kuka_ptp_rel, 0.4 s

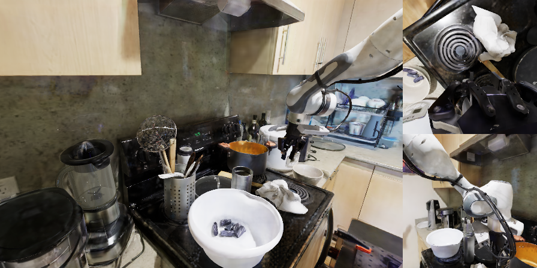R joints 6 5 -34 -132 14 137 -9, 473 -232 169, 7 6 -100, 50 86 9, 36. Camera 192 677 548, 64 -71 -31, -74 -68 3

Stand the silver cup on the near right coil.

PTP_REL {A1 2.31, A2 -2.03, A3 2.94, A4 0.33, A5 -3.55, A6 -2.16, A7 4.65}
GRIP(35.8)
